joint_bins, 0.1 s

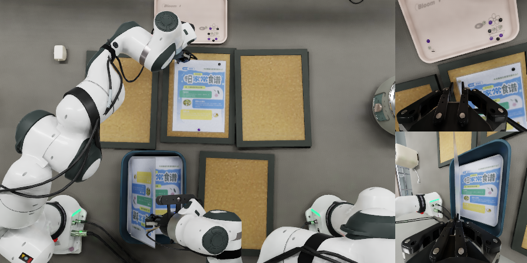R joints 89 16 -1 -131 1 181 89, 13 147 187, 1 57 -82, -1 -82 -57, 2. L joints -36 53 1 -72 -1 125 -20, 611 85 49, 0 0 -100, -26 -97 0, 26. Camera 209 -1 1267, 9 0 -100, 0 -100 0

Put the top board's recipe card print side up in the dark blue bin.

128 129 128 129 128 128 128 0 128 128 128 128 128 128 128 76
